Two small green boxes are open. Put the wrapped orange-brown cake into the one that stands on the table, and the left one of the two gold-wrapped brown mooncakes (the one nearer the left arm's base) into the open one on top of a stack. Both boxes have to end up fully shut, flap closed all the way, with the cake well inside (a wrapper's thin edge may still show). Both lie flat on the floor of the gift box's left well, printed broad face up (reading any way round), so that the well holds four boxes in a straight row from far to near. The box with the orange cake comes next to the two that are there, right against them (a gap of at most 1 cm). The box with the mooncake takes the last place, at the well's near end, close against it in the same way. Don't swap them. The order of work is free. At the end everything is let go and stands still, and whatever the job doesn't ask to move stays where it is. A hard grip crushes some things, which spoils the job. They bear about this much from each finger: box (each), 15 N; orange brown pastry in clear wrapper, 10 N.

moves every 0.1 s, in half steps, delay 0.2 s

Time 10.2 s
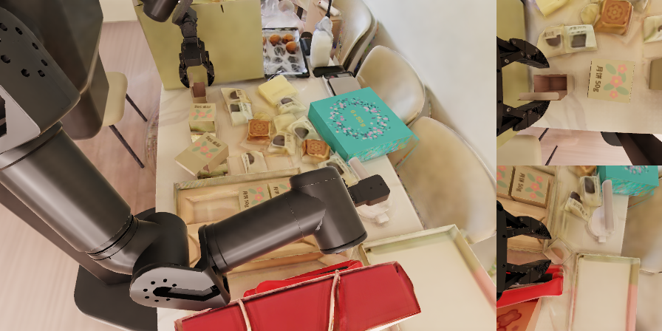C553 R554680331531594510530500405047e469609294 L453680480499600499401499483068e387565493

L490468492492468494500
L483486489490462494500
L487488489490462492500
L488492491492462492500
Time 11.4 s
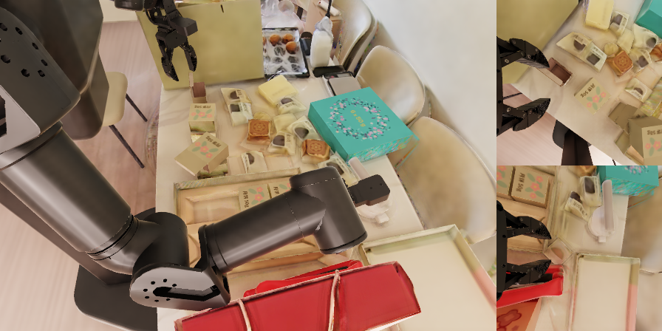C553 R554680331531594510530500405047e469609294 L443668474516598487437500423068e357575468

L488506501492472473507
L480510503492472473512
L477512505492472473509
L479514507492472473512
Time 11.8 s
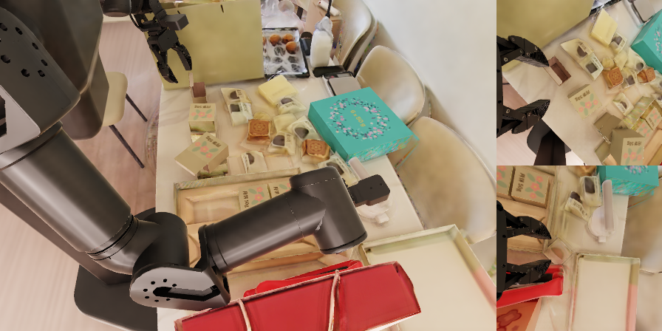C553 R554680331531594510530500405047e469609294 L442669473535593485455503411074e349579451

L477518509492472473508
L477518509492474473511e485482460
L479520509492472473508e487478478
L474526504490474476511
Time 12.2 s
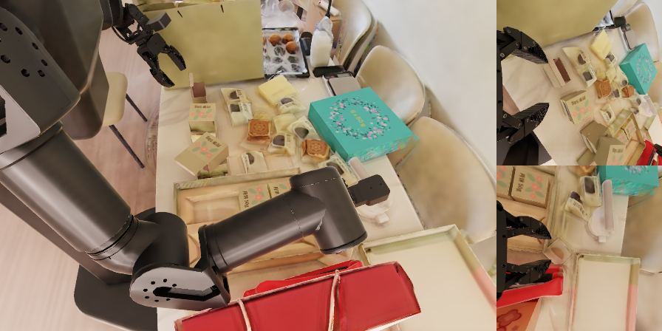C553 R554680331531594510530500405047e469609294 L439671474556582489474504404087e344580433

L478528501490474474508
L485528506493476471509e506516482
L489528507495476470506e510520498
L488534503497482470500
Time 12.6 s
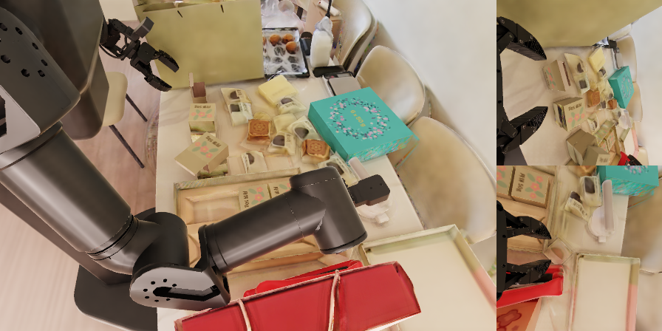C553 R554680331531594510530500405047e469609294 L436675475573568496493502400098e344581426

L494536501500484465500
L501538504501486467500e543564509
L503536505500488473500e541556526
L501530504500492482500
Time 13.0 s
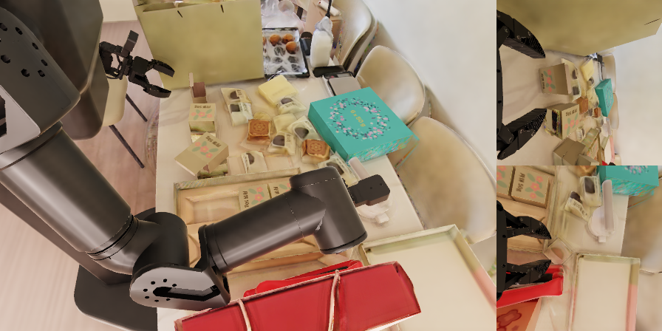C553 R554680331531594510530500405047e469609294 L435680476588548506506501400103e349589424

L500520500500496490500
L503514503502496489500
L501512506501494487500e528526531
L503516503501492487500e533528536
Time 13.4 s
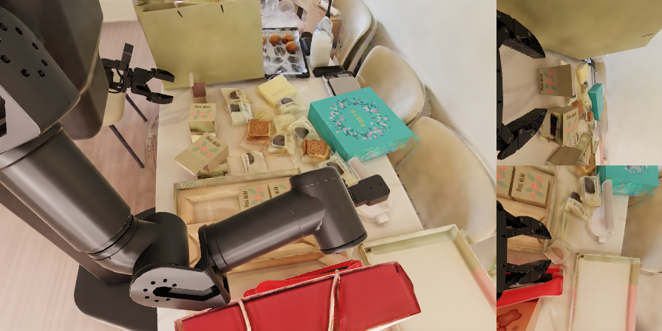C553 R554680331531594510530500405047e469609294 L436685476593536510511501401103e356598427

L502520498500498490500
L502520498499496488500
L503512505502496489500
L503510503e523516511
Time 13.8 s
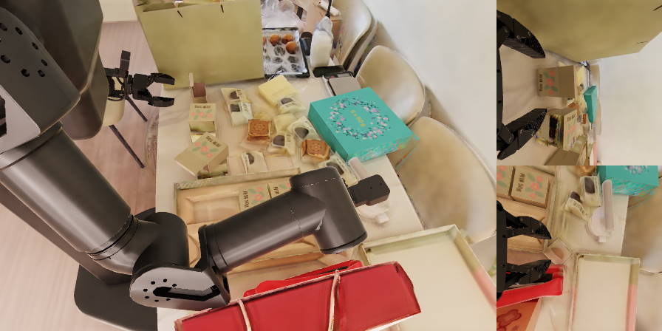C553 R554680331531594510530500405047e469609294 L436687476595527514514500401103e363605431

L500502508e503500514
hold
hold
L497498505
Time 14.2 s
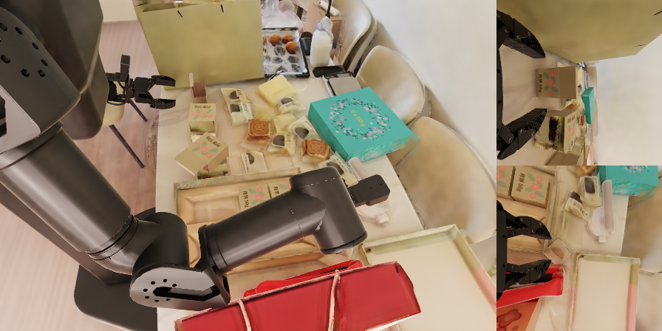C553 R554680331531594510530500405047e469609294 L437689476596523515516500401103e369609432

hold
hold
hold
hold
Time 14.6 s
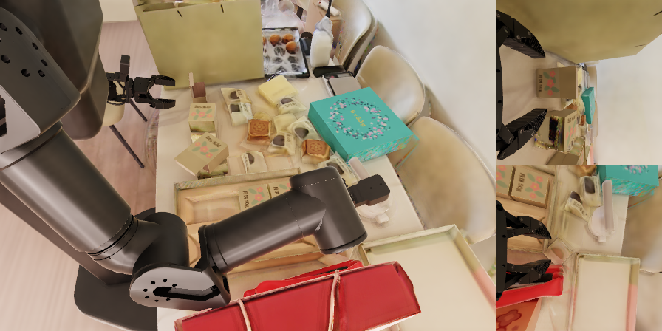C553 R554680331531594510530500405047e469609294 L436689477596523515516500401103e369609432

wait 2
R509512502498486500495 L523518501500496502500
R519524504498472502495 L546536504498494502500
R526530496494466501491 L562530502
R527532494494466499493 L561520507
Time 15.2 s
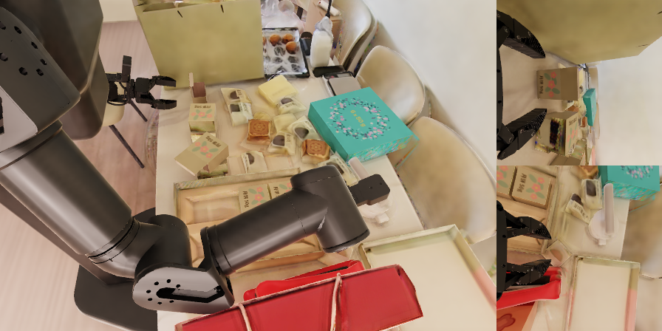C553 R555682332530594513536502407044e471606292 L438691477595525517517501402103e370610433

R522532497496466501491 L557514507e530512524
R519528496496472501492 L551512509e529510526
R516518496496480501495 L539510499
R510520498496484501495 L518506498
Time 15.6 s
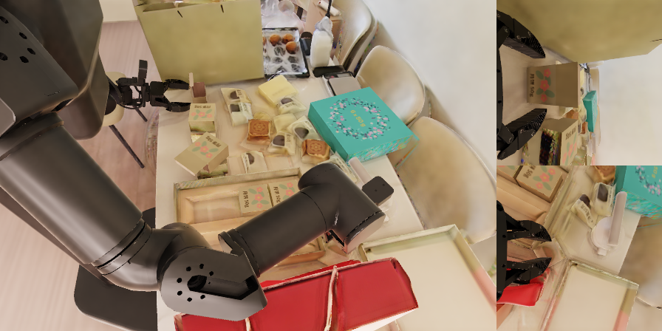C553 R560688332526595519557501418035e480598288 L450695479595525519519500402103e376613435

R512522497498486500500 L506502499
R508522500498488500500
R503512503498492500500
R499510506 Le503500514
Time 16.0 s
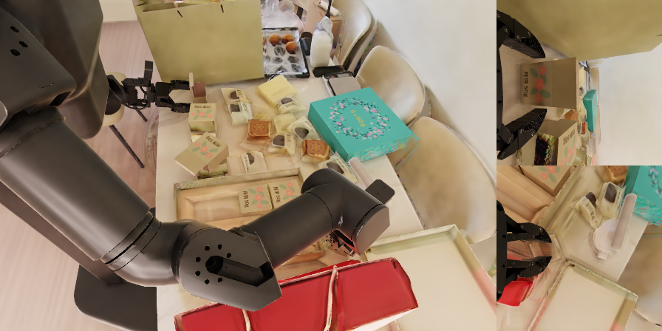C553 R563692332523595520566500425029e483595289 L453696479595524518519500402103e379614437

R501512504 Le504498516
R499516504 L501504494
R499516504
R497516505
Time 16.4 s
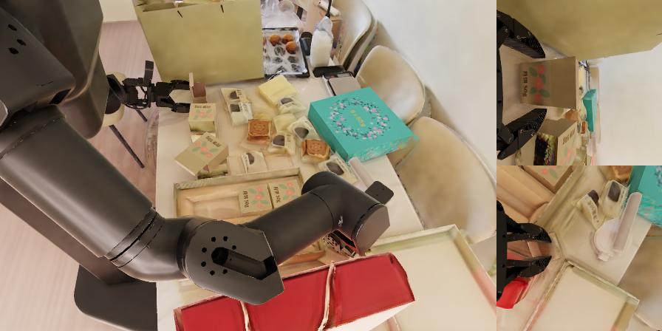C553 R563694332523595520567499426029e484595291 L453696479595525517518500402103e379614439

R497510505 L500498502500500500495
R497504505 L500498502500500500495
R497504503 L500500500500500500491
R497502503 L500502500500500500491
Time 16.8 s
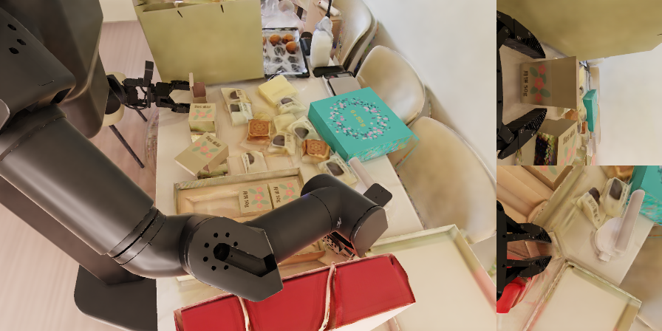C553 R564696332523595520567499426029e484595292 L453696479595525518518499402101e379614439

R497502503 L500500500500500500491
R497502503 L502498500500500500491
R497502503 L500500500500500500491
R498502502 L498502500500500500491
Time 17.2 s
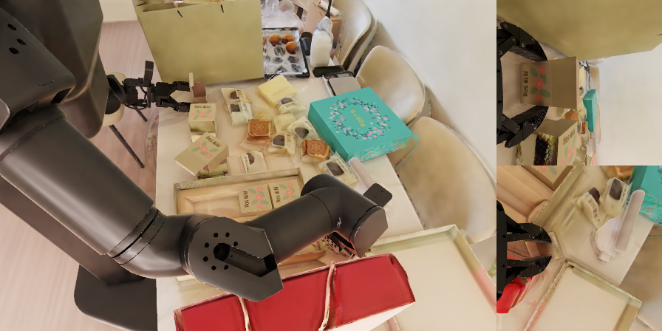C553 R564697332523595520567500426029e484595292 L453696479595525518518499402090e379614439

L500500500500500500492
L500500500500500500495
L500500498500500500495
L498500500500500500506
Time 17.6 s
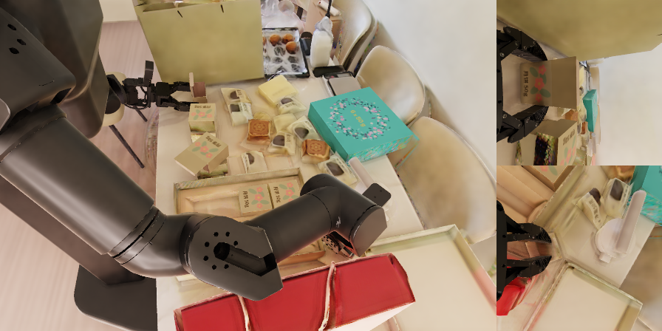C553 R563697332522595520568500426029e484595292 L453696479595525518518500402086e379614439

hold
hold
hold
hold
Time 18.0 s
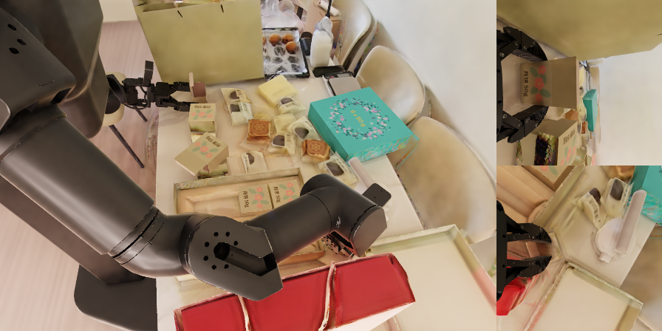C553 R563697332522595520568500426029e484595292 L453696479595525517518499402086e379613439

R500502502
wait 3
R502514502
R505516503
R500512502
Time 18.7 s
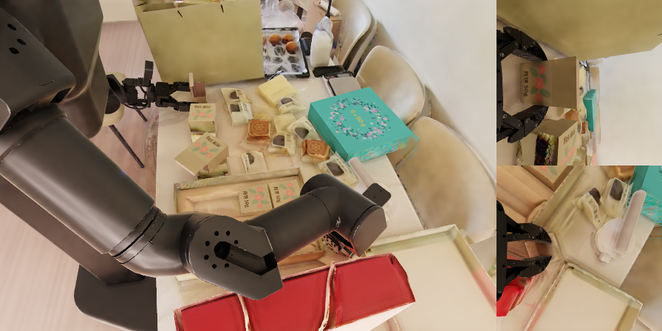C553 R563697332523595520568500426029e484595293 L453696479595525517518499402086e379614439

R498504500
R496504499
R496502499
R496502499
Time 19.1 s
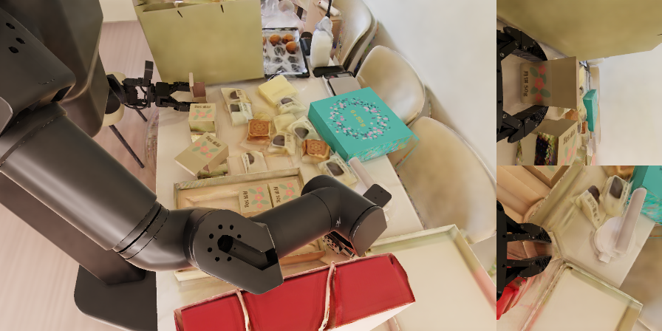C553 R564699333523595521568500426029e485595294 L453696479595525517518499402086e379614439

R496502499
R495502497
R495504497
R498504502500510500500
R504504509500520500500
R504504516502522500500
R502502518504522501500
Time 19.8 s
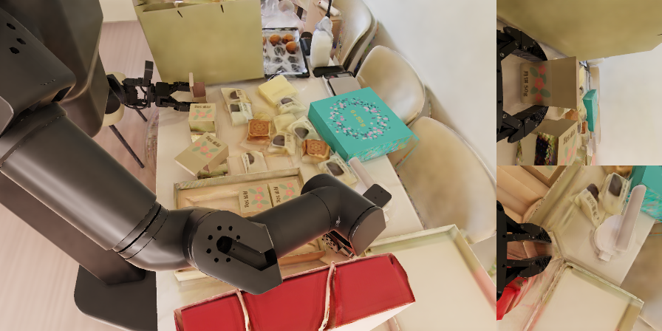C553 R565699333524595519564499423029e485596295 L453696479595525517518499402086e379614439

R496502511502514502500
R499502513502514502500
R502502516502518502500
R499502515502512502500
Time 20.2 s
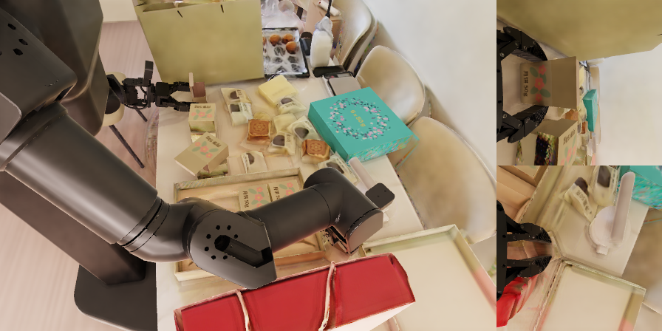C553 R566699335527595516554499416029e484597298 L453696479595525517518499402086e379614439

R499502513502512502500
R503502512500520500500
R500502510500514500500
R496502509
